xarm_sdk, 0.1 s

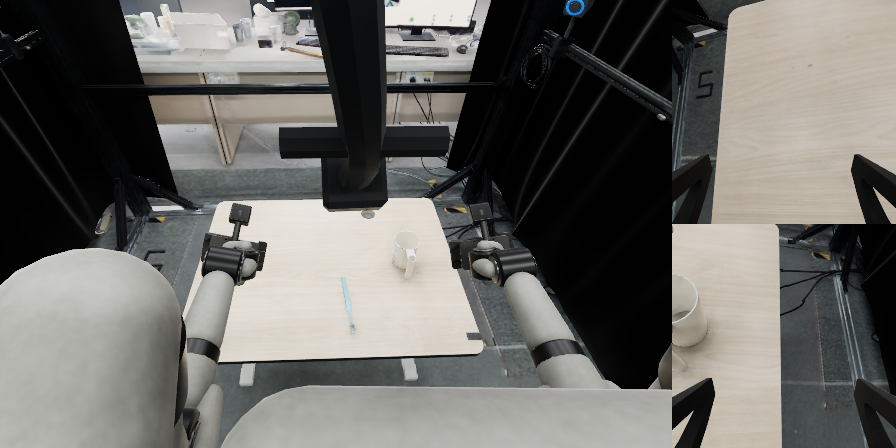R 594 -279 208, 74 -12 -66, 2 -98 21, 89. L 584 301 203, 72 18 -67, 1 -97 -26, 89. Base. Camera 63 61 828, 70 0 -72, 1 -100 1
right.set_servo_cartesian([594.3, -279.0, 207.7, 162.4, -46.5, 14.2])
right.set_gripper_position(840)
left.set_servo_cartesian([584.5, 300.6, 202.6, -159.1, -44.1, -14.4])
left.set_gripper_position(845)
base.move(0.0, 0.0, 0.0)

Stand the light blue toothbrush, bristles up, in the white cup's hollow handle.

right.set_servo_cartesian([594.4, -278.9, 207.8, 162.3, -46.5, 14.2])
right.set_gripper_position(809)
